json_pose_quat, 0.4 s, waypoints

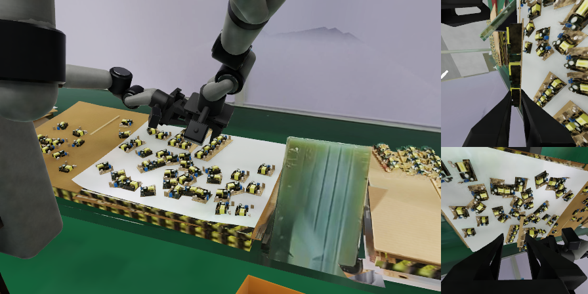R 340 -235 152, 24 29 -93, -7 96 28, 40. L 465 -165 125, 4 -90 -43, -2 43 -90, 16. Camera -343 -499 522, 83 27 -48, 31 -95 0
{"right": {"position": [0.340, -0.235, 0.152], "rotation": [0.127, -0.019, 0.981, 0.145], "gripper": 0.040}, "left": {"position": [0.465, -0.165, 0.125], "rotation": [0.011, -0.020, 0.845, -0.534], "gripper": 0.016}}

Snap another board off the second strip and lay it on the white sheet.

{"right": {"position": [0.372, -0.204, 0.164], "rotation": [0.127, -0.004, 0.974, 0.190], "gripper": 0.042}, "left": {"position": [0.464, -0.167, 0.128], "rotation": [0.011, -0.019, 0.845, -0.534], "gripper": 0.000}}
